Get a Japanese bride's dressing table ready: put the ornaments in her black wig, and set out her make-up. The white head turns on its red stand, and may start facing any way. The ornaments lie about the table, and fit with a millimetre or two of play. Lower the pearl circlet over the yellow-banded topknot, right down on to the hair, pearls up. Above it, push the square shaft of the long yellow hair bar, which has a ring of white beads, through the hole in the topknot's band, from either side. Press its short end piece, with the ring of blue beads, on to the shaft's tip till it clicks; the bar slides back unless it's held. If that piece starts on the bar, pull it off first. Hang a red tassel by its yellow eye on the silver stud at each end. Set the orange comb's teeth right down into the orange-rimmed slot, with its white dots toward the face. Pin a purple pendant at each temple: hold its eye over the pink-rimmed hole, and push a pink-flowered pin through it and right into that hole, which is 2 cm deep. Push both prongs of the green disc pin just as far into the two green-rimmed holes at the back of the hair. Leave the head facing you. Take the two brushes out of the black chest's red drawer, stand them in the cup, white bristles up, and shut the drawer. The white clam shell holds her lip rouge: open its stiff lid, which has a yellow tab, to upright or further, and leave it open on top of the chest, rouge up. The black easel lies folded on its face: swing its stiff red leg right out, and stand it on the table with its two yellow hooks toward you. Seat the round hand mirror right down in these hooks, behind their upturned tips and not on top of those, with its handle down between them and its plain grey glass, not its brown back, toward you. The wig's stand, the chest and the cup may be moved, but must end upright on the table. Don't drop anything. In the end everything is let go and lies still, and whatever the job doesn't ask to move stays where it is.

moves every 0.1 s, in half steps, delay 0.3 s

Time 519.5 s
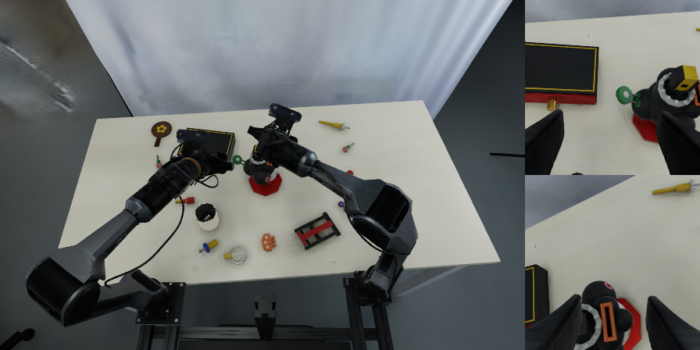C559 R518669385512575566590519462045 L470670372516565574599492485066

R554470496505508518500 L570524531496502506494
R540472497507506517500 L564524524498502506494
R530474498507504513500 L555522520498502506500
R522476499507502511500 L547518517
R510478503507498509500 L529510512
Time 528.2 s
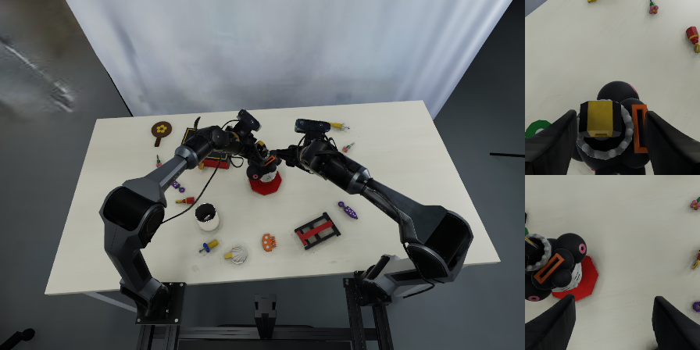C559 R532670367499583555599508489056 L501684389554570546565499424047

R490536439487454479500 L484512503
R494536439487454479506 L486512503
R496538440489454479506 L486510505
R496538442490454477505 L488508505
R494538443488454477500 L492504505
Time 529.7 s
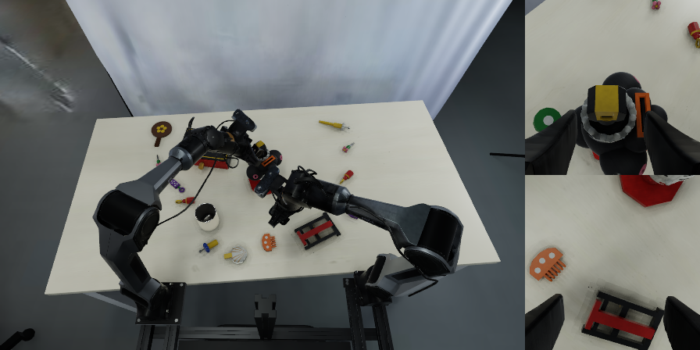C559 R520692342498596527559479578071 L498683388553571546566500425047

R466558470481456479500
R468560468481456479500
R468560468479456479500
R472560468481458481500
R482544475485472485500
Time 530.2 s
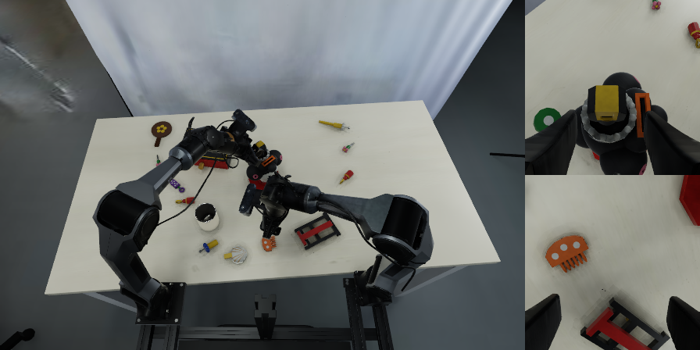C559 R513702338504598517532482593076 L498683388553571546566500425047

R486538475487476487506
R488534475487478489506
R490534475487478489500
R494532478489480489500
R495522482493486491500
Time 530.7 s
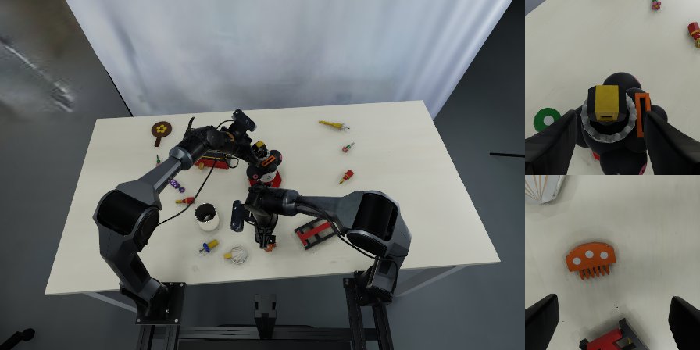C559 R507711334510599509507490599080 L498683388553571546566500425047

R497520484493488491500
R497520484493490491500
R499522482493490491500
R499522480493490491500
R499522480493488491500
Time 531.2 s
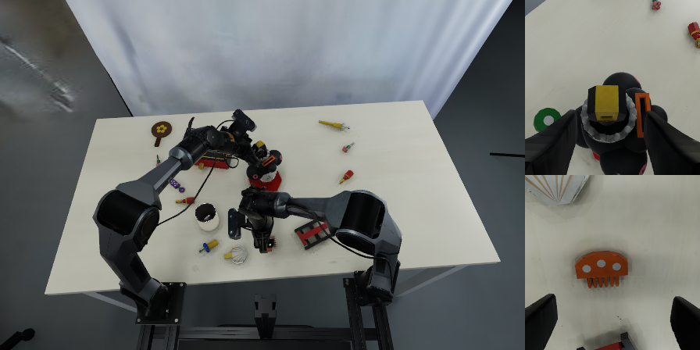C559 R505716332513599506495495600082 L498683388553571546566500425047

R499516484492492493500
R501512486494496494500
R503508488496498496500
R505506490496498494500
R505506488496498494500
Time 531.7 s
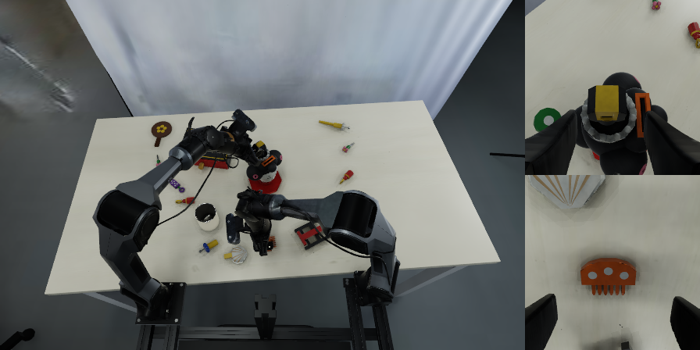C559 R504718331515599504489498599082 L498683388553571546566500425047

R507506488496500494500
R507506492
R502504494
R502502496
hold
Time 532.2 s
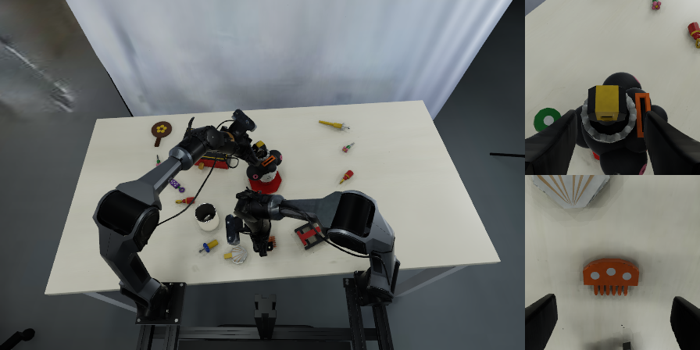C559 R505719330517599503489499599082 L498683388553571546566500425047

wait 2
R502514502
R506530504
R508546505502500500495
R510558505502500502495
R510556507
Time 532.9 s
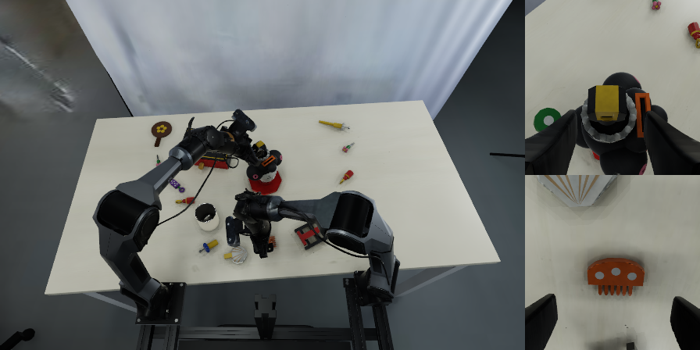C559 R505720329518598502488500599082 L498683388553571546566500425047

R510552507
R507540509
R507532509
R505520508
R505512510
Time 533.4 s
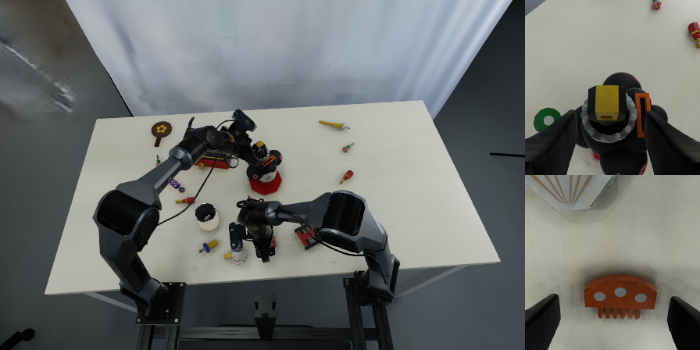C559 R507729329518598502488501599077 L498683388553571546566500425047

R505508510
R505506508
R505506508502500500490
R505506508502500500490
R506504506502500500495
R504502504
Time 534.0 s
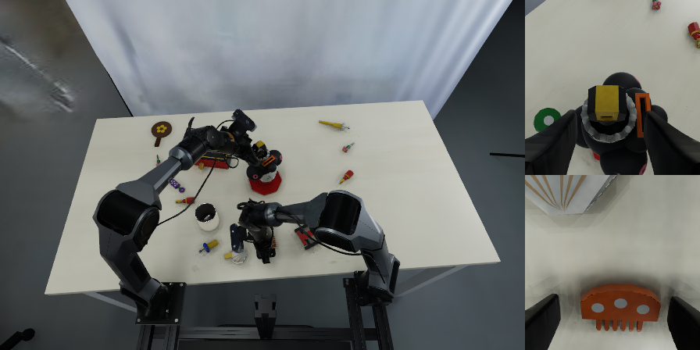C559 R507732329518598501488501599075 L498683388553571546566500425047

hold
hold
R500500500500500500477
R500500500500500500477
R500500500500500500489
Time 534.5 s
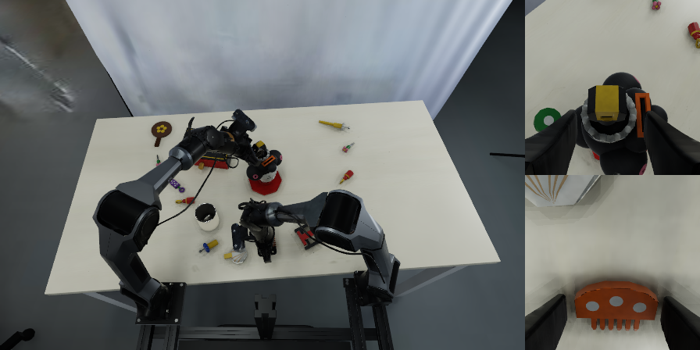C559 R508732330518598502488500599067 L498683388553571546566500425047

R500500500500500500490
R500500500500500500490
R500500500500500500490
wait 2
R500482500
R500464500
R500450500
R500440500
R498454500
R496470500
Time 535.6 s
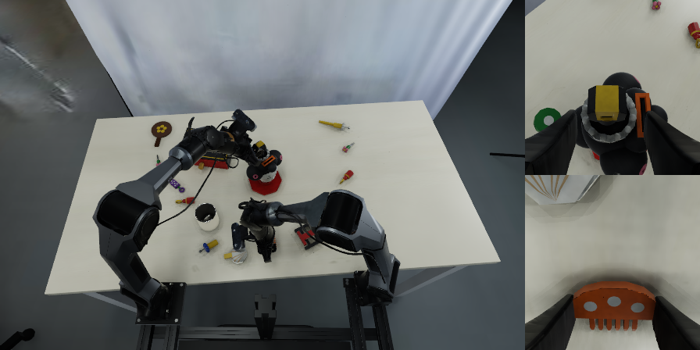C559 R508730330518598502488500599055 L498683388553571546566500425047

R496482500
R494486500
R494486500
R494486500
R494490500
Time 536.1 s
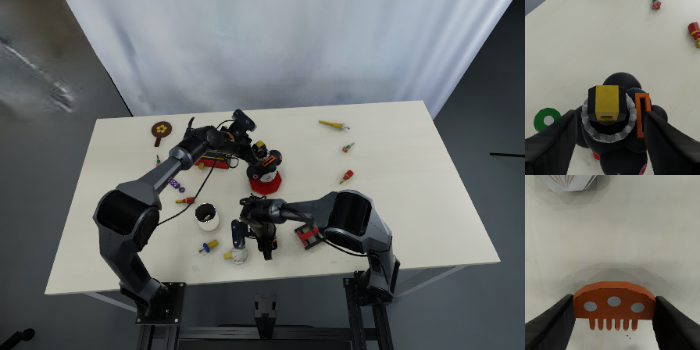C559 R508726330518598503489499599055 L498683388553571546566500425047

R496494500
hold
hold
hold
hold
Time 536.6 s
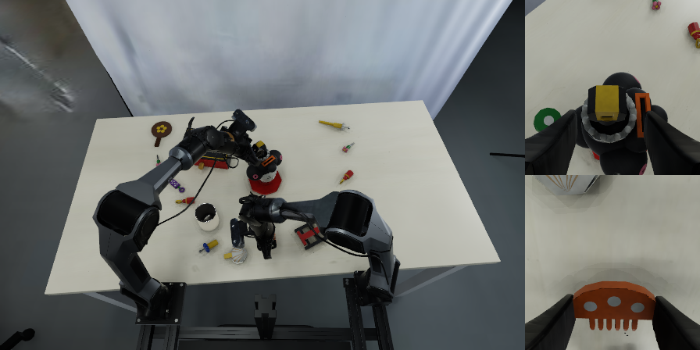C559 R508724330518598503488499599055 L498683388553571546566500425047

R502488496504502506490 L482502475501504508500
R505476492505502514490 L465504452503508516500
R505476492507502517490 L461508447501510518500
R507472488508502523490 L456514441499512522500
R509464487512504529490 L450520432498512524500
R509468487510502527490 L454522437497510522500
R511464483512502533490 L471518460497508514500
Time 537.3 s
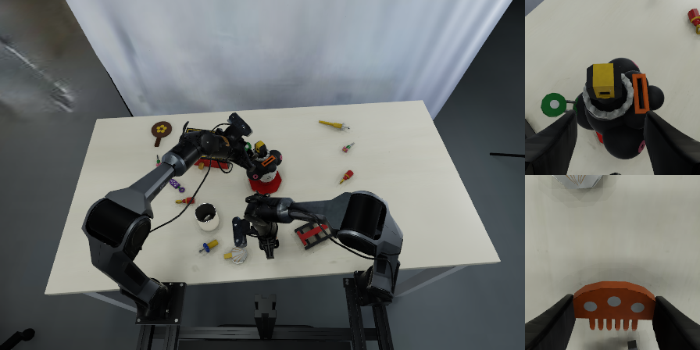C559 R509719329512599505488496599055 L493681383550573547563506423047

R513458479513502539490 L487514479495504508500
R513458483515506543490 L495514488496502504500
R511460489515508545490 L497514490496502504500
R498472506513512543490 L497512490496502504500
R488478523513514543490 L497512490
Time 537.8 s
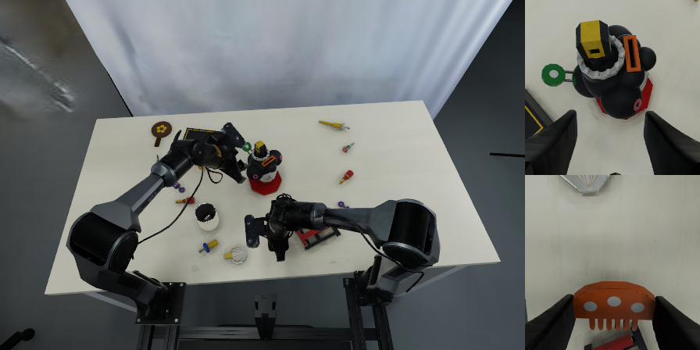C559 R513708326486598515494484599055 L487682375545577545559513420047

R481482541513520543490 L499510492
R479482549513522543490 L498508494
R480480553511524543490 L500504496
R482476553513522543490
R486470553513522543490
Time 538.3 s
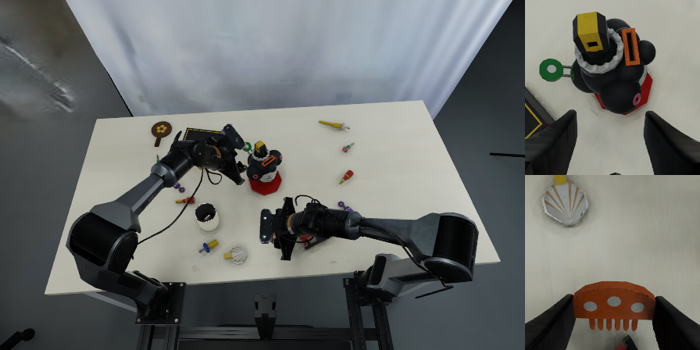C559 R512703329463590525509477597055 L487683375544578544558512420047

R488468551513522545490
R495462550513522545490
R497458548515520545490
R499456550515520545490
R498454552515520545490
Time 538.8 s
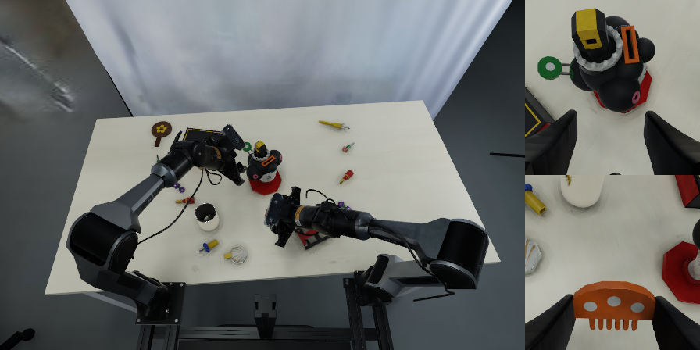C559 R510698340445574539532476591055 L487684374544579544559512420047

R492460564511520545490
R487464573509520543490
R484478559506514532490
R484486563506512528490
R481488573508514529490
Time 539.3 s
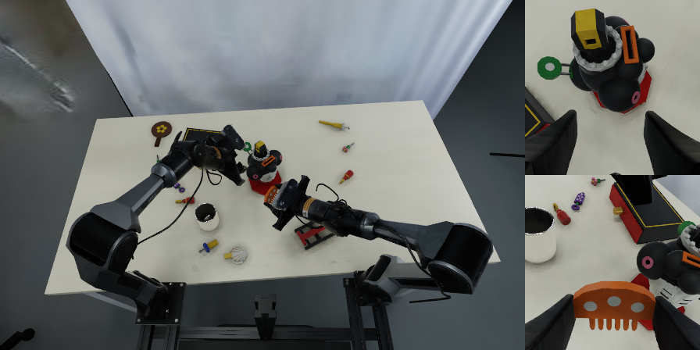C559 R510690352434552555553480582055 L487684374544579544559512420047

R481484579508514529490
R485484579510514531490
R491486574508514531490
R496488564506512528490
R496490554506510524490
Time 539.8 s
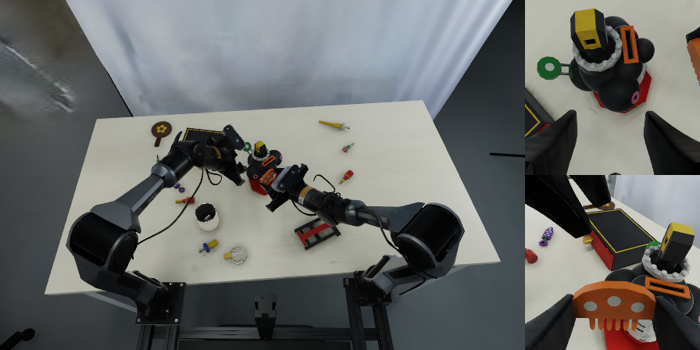C559 R507689368433537565566488574055 L487684374544579544558512420047

R496490536505506516490
R496492528505504514490
R498494526505504514490
R500494526505504514490
R498494524505504512490
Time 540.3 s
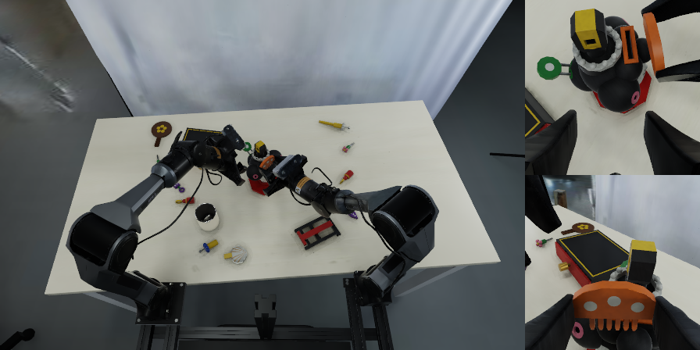C559 R507689378434528570572494569055 L487684374544579544558512420047

R499492522505502512490
R499494520503502512490
R499494520503502512490
R497494514503502510490
R495494508504500506490
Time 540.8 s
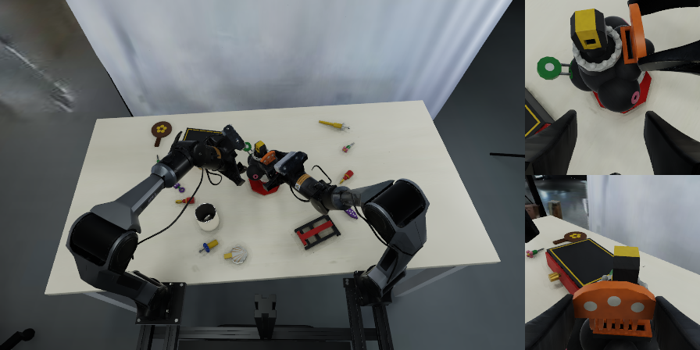C559 R508689383435523573574498567055 L487684374544579544558512420047

R496494504504500506490
R496494502504498504490
R496494502
R496494502
R496496502
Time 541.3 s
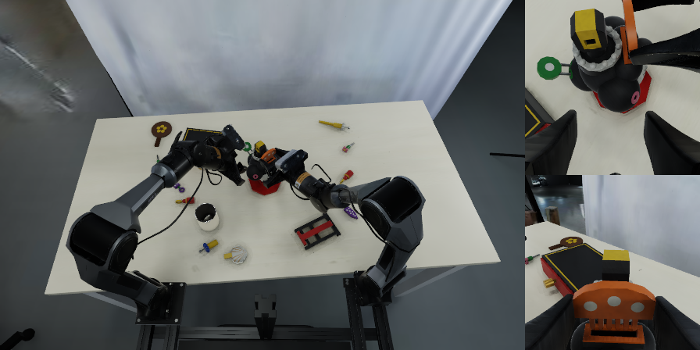C559 R508689385436521574575499566055 L487684374544579544558512420047

hold
hold
hold
hold
hold
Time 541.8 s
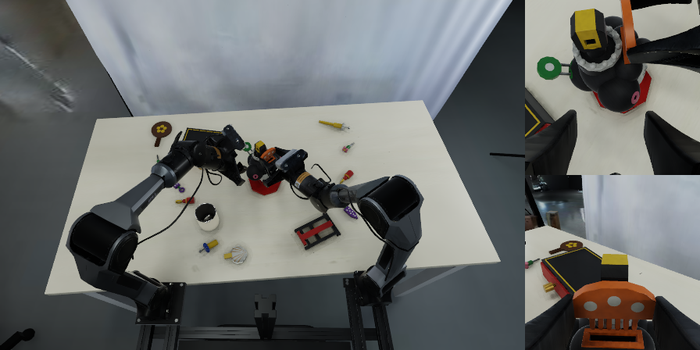C559 R508688385435519574575500566055 L487684374544579544558512420047

hold
R502506500500500502490
R502512500502502502490
R502510498
R504508498
R504508496
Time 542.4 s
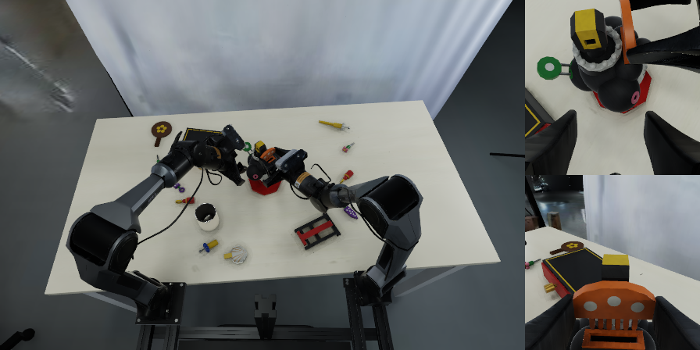C559 R507689385435518574575500566055 L487684374544579544558512420047

R502508494
R504510494
R504510494
R502508494
R500506496
hold
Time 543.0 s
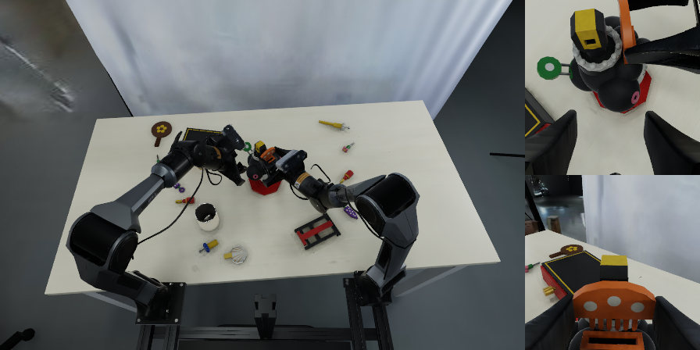C559 R508689385435517574575500566055 L487684374544579544558512420047

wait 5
R498500498
hold
hold
hold
hold
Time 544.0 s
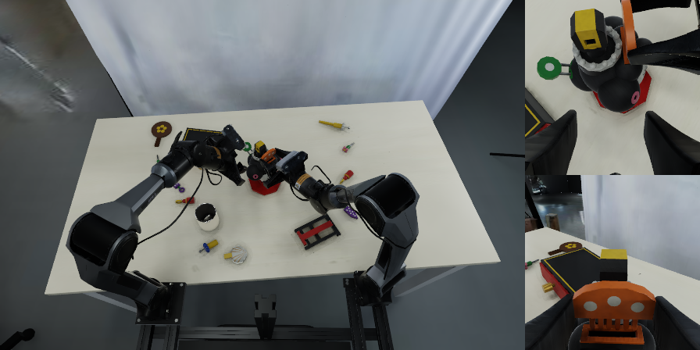C559 R508690385435517574576500566055 L487684374544579544558512420047

hold
R502498500
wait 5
R502502502
R504506502
R504512504
R504518504
R502516502
R502518502
R500518502
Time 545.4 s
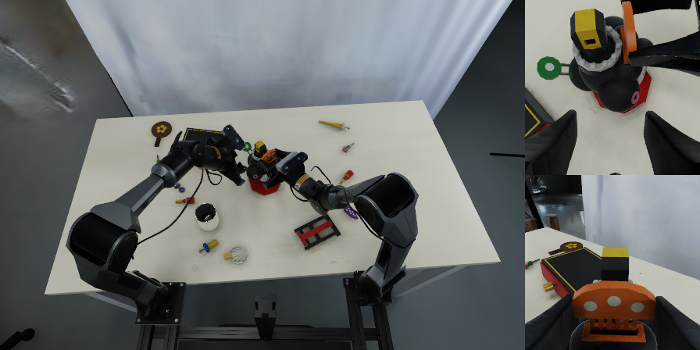C559 R508690385435517574576500566055 L487684374544579544558512420047

R500516502
R502514502
R502514500
R502512500
R502508502
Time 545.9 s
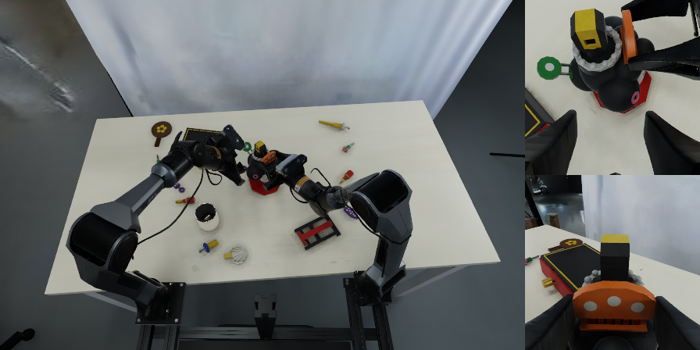C559 R508693385435517574575501566055 L487684374544579544558512420047

R500506502
R500504502
R502504502
R500504502
R500504502
R502504502
R500504502
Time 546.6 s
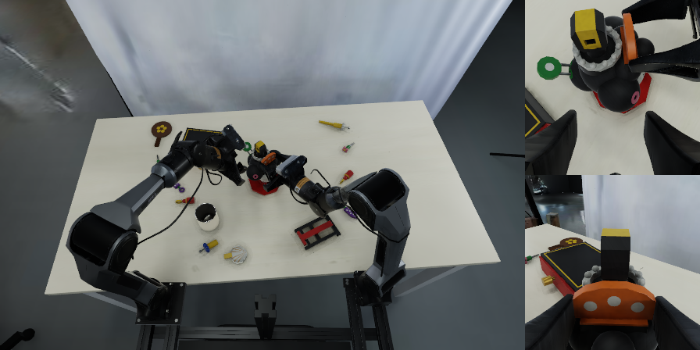C559 R508694385435517574575500566055 L487684374544579544558512420047

hold
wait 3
R500502500498500500505 L485506517494492500500
L470512534490482499500
R500502500500500500514 L452520551486474499500
L442526562484468499500
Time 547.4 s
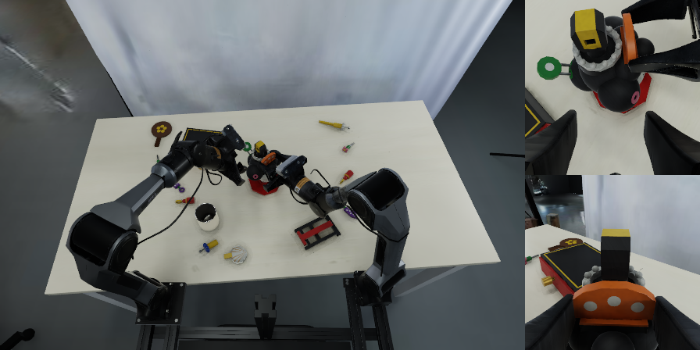C559 R508694385435517574575500566055 L487684374544579544559512420047

R500500500500500500496 L450522553486472499500
R504492494 L446522550484470499500
R509490489502500500504 L440524554484468499500
R511490485502500500506 L447524548486472497500
R523490480502502498500 L439526548486472497496
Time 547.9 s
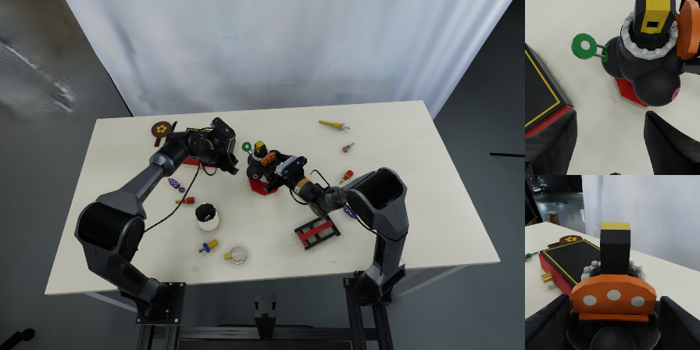C559 R508696385435518574575500566058 L477688383536583543573504432047

R534490474502502496500 L435526548484470497500
R534490476502502494500 L441524542486472499500
R539494483503506486500 L435526540486470499500
R545498487501508478500 L429528539486468499500
R545502489501508478500 L435526536486472497500
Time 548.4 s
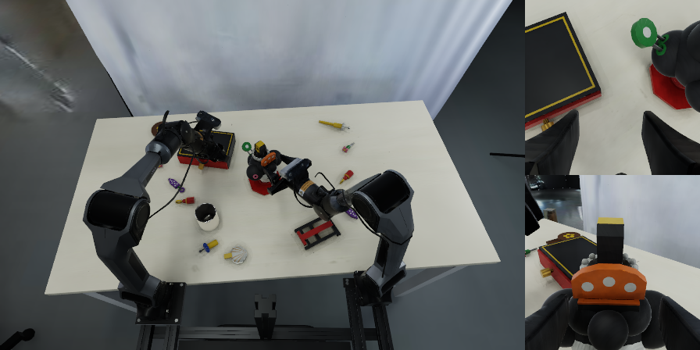C559 R513695382437520575577499564064 L464693393528587541586497449044

R553506492500510474500 L429528535486470497500
R559508492498512470500 L428530533486470497500
R555508492498512472500 L432528529488470499500
R561514490494512472494 L428530527488470499495
R567516489492512469494 L422532527486468499495
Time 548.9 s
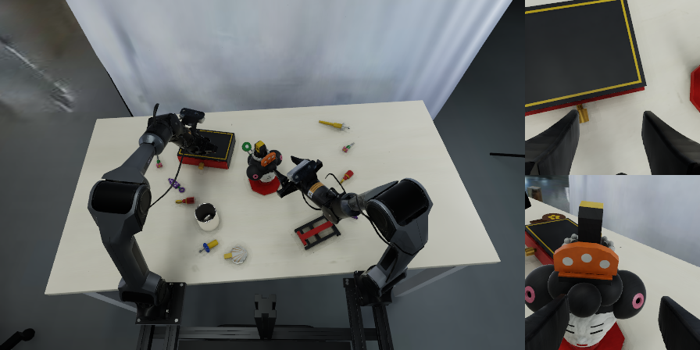C559 R521695380444528578579488561064 L453698399522590538594492466044

R563516488492510471500 L426528523486470497500
R567518489492512471500 L424530521486470497500
R573520489490512471500 L421532517486470497500
R569518491490512475500 L427530515488472499500
R571522485486512475500 L423532511488470499500
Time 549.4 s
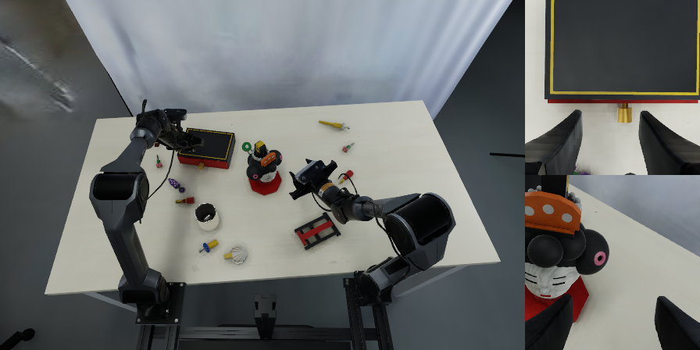C559 R533698379457542580579474555058 L438704403515593534599489488039

R574524479484512475500 L419534511488468497500
R570522477484510477500 L423532509488470497500
R568524467480508477500 L420534505488468497495
R571526459476508476500 L420534501488468499495
R565524458477506478500 L426532501488470499500
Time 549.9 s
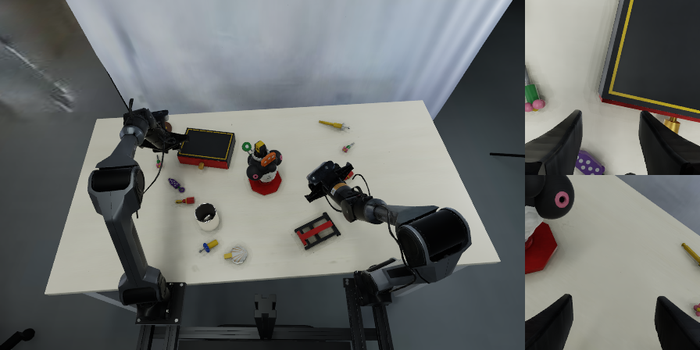C559 R550702377475557578578464551058 L422710406509596528598487512039

R560528448473504482495 L432530499490474499500
R556528440471500484495 L438528498490476497500
R548524441473500486500 L448522496492480497500
R546530441467498490500 L466514498496488500500
R544534443462498491500 L482508499498494500500
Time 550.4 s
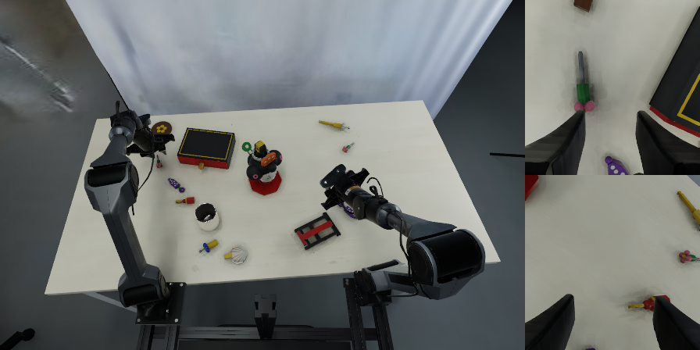C559 R562706370486571569575462554055 L409716406505597523594488531035

R529526458472496494500 L490504501
R524520474472498502500 L492504501
R525520486474500504500 L494504502
R523520490476500504500 L494504502
R517520487476500506495 L496502502
